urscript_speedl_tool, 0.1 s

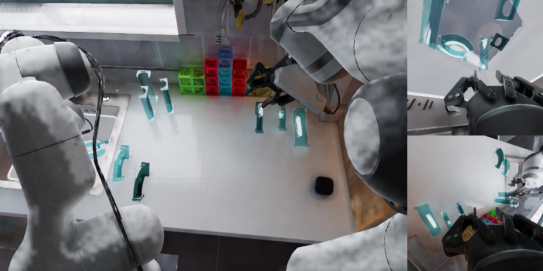R 100 717 568, -57 82 6, -79 -56 26, 58. L -602 997 650, -27 94 22, -88 -15 -45, 58. Camera 1117, -5 84 53, 100 6 0

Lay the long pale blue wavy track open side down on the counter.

speedl(in_tool([0.000, 0.000, 0.000, 0.00, 0.00, 0.00]), a=5) # right
rq_move(86) # right
speedl(in_tool([-0.012, 0.007, 0.016, -0.03, -0.02, -0.01]), a=5) # left
rq_move(85) # left
